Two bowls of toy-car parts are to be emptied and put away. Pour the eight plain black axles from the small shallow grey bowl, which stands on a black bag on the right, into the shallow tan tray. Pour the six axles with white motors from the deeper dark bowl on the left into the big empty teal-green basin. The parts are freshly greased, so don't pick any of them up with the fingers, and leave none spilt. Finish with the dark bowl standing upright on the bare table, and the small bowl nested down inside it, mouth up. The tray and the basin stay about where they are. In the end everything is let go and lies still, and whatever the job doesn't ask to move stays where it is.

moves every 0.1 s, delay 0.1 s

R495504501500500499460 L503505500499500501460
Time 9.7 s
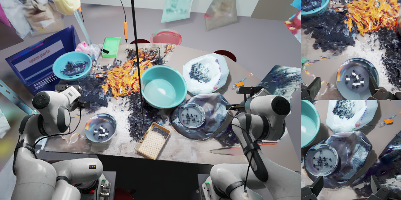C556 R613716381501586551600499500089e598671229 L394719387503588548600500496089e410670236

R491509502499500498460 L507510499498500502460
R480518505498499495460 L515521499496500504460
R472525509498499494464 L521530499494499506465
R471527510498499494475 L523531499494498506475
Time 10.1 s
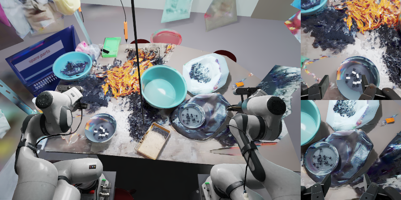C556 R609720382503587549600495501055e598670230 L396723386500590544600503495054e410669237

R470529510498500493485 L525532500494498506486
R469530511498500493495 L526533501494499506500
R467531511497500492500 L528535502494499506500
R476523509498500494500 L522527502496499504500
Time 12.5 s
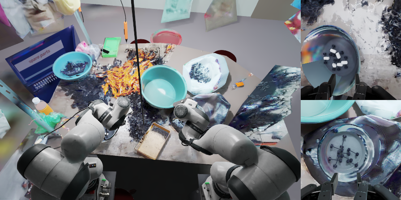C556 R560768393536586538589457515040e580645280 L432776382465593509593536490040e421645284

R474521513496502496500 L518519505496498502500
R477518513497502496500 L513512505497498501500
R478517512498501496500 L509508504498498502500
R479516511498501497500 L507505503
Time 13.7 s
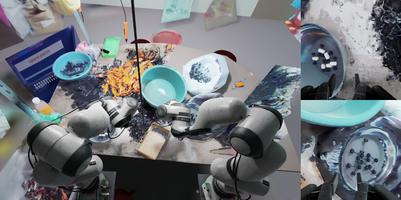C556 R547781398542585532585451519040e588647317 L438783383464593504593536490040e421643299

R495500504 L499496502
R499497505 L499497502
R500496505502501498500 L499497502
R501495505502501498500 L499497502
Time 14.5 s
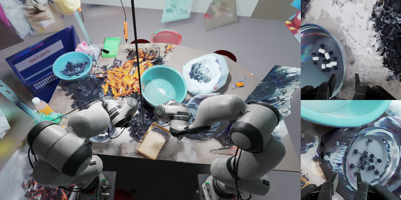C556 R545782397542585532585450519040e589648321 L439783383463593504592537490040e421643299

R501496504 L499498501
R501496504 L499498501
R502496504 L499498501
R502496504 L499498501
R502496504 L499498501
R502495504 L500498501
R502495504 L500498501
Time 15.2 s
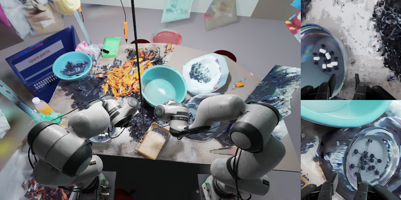C556 R545782398543585532584450519040e589648321 L438783383462593504592538490040e421643299

R501496504
R501497504
R501497504
R501497503
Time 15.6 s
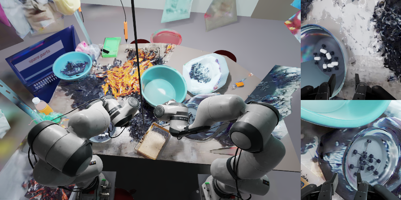C556 R545782398543584532584450519040e589648321 L438782383462592504592538490040e421644299

R501497503
R501497503
R501497503
R501497503
R501498503
R501498502
hold
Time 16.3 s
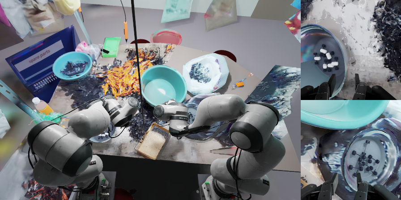C556 R545781399544584533584449518040e589648322 L438782383462592504592538490040e421644300

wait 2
R503506503 L496506500
R505513506 L492512501
R511525510 L487526501
R514536512 L485538500
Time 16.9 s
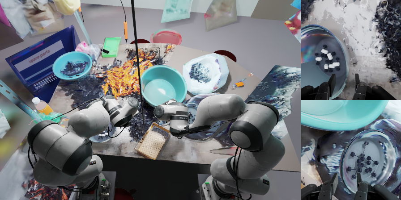C556 R547783400545583534583448518040e590649324 L436783384460591505591540490040e420644303

R512534510 L490538499
R510534509 L495539498498500496500
R508532509 L497536498499500496500
R505524507 L501529499499500496500
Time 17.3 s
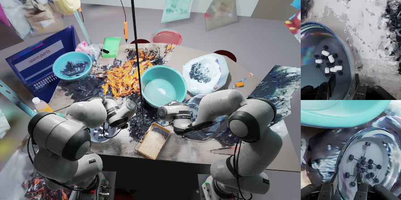C556 R553793404545583533583448518040e593653333 L430793384458591504590542490040e416644313

R502518504 L504523499500500495500
R498510502499500501460 L506515500500500495460
R497505501500500501460 L506509501500500496460
R496502500500500500463 L506505502501500496463
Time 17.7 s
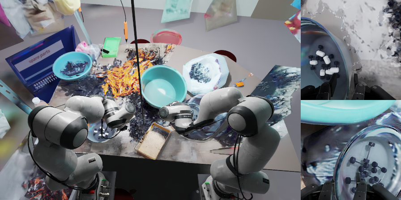C556 R554797405545583532584448518026e594656337 L429798383459591503591541490026e413645320

R497501500500500500474 L505504502501500497474
R498500500500500500484 L504504502501500497484
R499500500500500500494 L503504501501500497493
R500495500 L504495502501500497493
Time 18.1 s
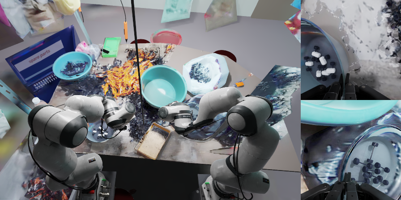C556 R553797405545583532584448518004e594656338 L430798383460592503591540490007e412645320

R501489499 L505486504501500498493
R505484495 L510477506
R508481491 L514471508
R511479488 L514469508503503500493
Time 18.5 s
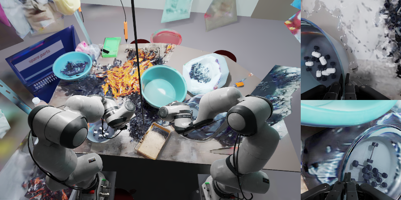C556 R553796405545583532584448516004e594656337 L433796384463593501592537492007e413645319

R513480486 L512470506502503501493
R512482486 L510474503502503502493
R511485487 L507478502501502502493
R510487488 L506481501
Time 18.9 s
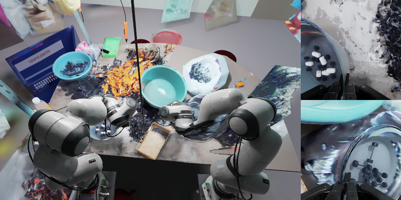C556 R556793403546583532584448515004e593653332 L436790386463593503592537492007e416644313

R509488489 L505483501
R508489489 L505484501
R508490489 L506484501
R508490489 L507484501
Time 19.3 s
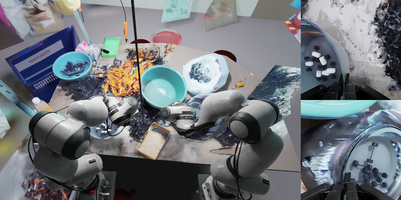C556 R557791402546583532584448515004e593651329 L438788387463593503592538492007e417644311

R507491491 L505486500
R506492492 L503488499
R505493494 L502489498
R504494494 L501490498
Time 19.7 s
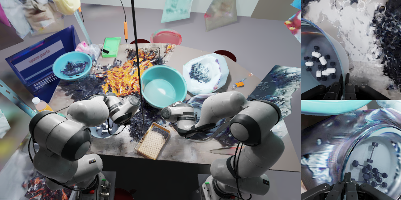C556 R558791401546583532584447515004e592650327 L439787387462593503592538492007e418644311

R503494494 L501491498
R503495494 L501491498
R503494494 L501491498
R503494494 L501491498
R503494495 L501491498
R503494495 L501491498
R503495495 L500492499
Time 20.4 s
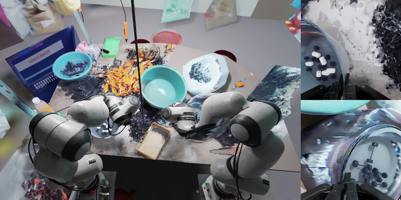C556 R558791401546583532584447515004e592650326 L439786387463593503592538491007e418644310

R503495495 L499493500
R502495494 L498496500
R502495495 L498499500
R502495495 L497501500
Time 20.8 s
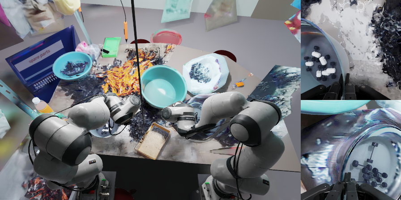C556 R558791401546583532584447515004e592650326 L440784387462592504592539490007e419644307

R502495495 L498502499
R502495495 L498502499
R502495495 L498502499
R503495495 L498502499
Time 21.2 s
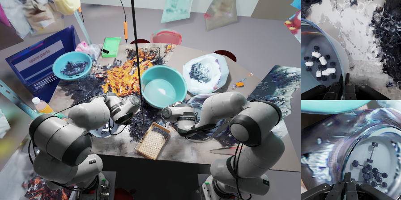C556 R558790400545583532584448517004e592649326 L440784387462592504592539490007e419644307

R503495497 L498502499
R502496498 L498502499
R501498499 L498502499
L499502499
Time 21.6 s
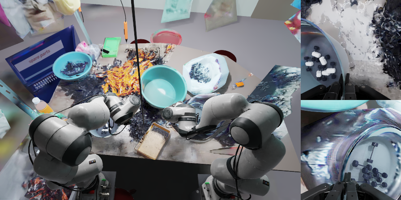C556 R559789400545583533583448517004e592648323 L439784387462592504592539490007e419644307

L500502499
hold
hold
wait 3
L504497502500501498493
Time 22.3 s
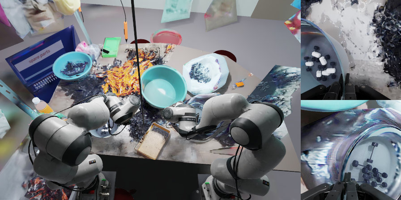C556 R559789400545583532584448518004e592648323 L439784387461592504592539490007e419644307

L508493504
L517482510501502495493
L524470516501503492493
L523468517502503493493
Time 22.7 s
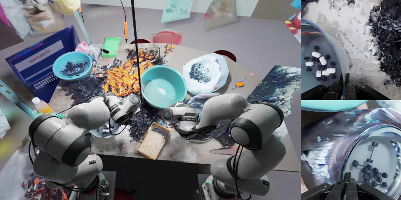C556 R559789399545583532584448518004e592648323 L443782388466594502594534489007e419644305

L523464518502503493493
L524462517502503493493
L526460517501503492493
L519468513501502494493
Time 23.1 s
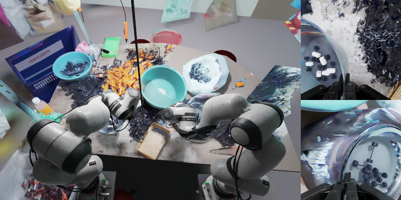C556 R559789399545583532584448518004e592648323 L451773393476597505596525486007e420643300

L520468513500502494493
L521467514500502494493
L525464516500502492493
L519470514500502494493
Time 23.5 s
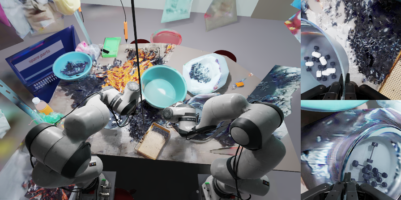C556 R559789399545583532584448518004e592648323 L458764396483598507597518484007e420643297

L520469514499502493493
L521468514499502493493
L525464516499502491493
L519470514499501493493
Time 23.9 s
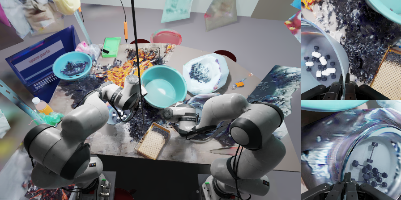C556 R559789399545583532584448518004e592648323 L466755400492599507598510481007e420643297

L520470514499501493493
L522469515499501493493
L525466517499502491493
L520472515499501493493
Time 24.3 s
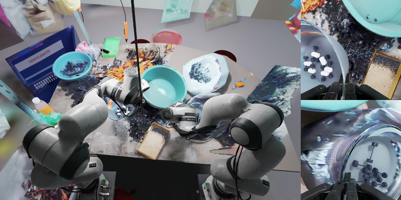C556 R559789399545583532584448518004e592648323 L473745403500600508598502479007e419643297

L521472517498501492493
L523472518498501492493
L527469520498502490493
L521476518497502492493
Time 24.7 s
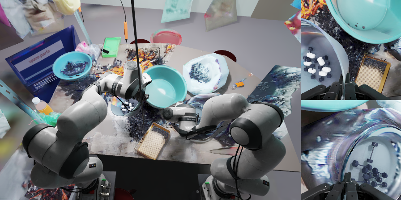C556 R559789399545583532584448518004e592648323 L480736407508599509597495476007e419643298

L522475519497502492493
L524474521497501491493
L528470524497501489493
L522476521497501491493
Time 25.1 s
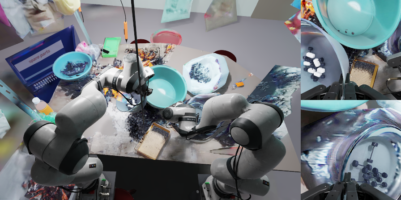C556 R559789399545583532584448518004e592648323 L488727410516598509596487474007e418643301

L522476523497501491493
L523475525497501490493
L527472528497501488493
L521478525497501490493
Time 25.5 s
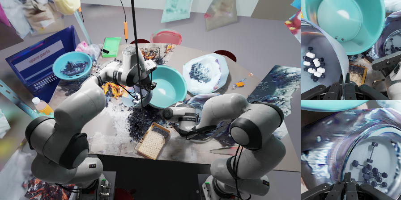C556 R559789399545583532584448518004e592648323 L495719415525596508593478471007e417643306

L522479528497501489493
L524480532497501488493
L528477536497501486493
L522483532497500488493
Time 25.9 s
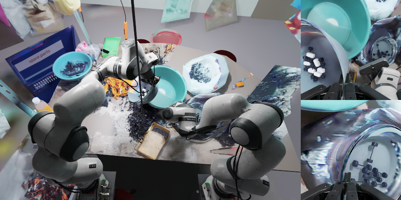C556 R559789399545583532584448518004e592648323 L502712420535593507590469469007e416644312

L523486537496500487493
L524489542496500485493
L527489548497500483493
L521493543497499485493
